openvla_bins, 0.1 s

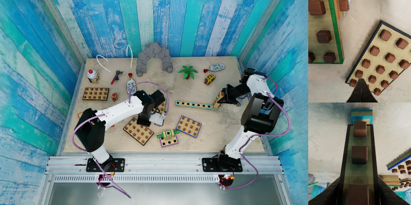R 372 -16 963, -49 34 80, -17 86 -47, 31. L -48 102 918, -5 43 90, -21 88 -43, 0. Camera 943, -2 -49 -87

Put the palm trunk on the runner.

128 128 128 128 128 128 0 128 128 128 128 128 128 0
